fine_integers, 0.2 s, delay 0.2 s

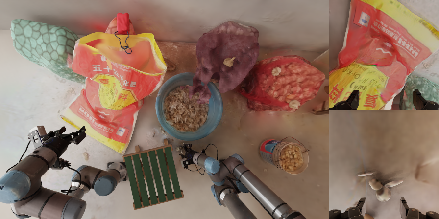R 160 -63 59, 6 46 -88, -99 14 0, 58. L 374 486 438, 48 -1 -88, 2 100 0, 87. Camera 420 72 1095, 5 -2 -100, -2 -100 1
16026,-6267,5938,-17976,20661,4489,5764,37363,48628,43841,286,26385,-89,8719

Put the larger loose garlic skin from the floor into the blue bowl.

16088,-4516,2274,-18370,20367,4588,5351,37363,48628,43841,285,26385,-89,8719
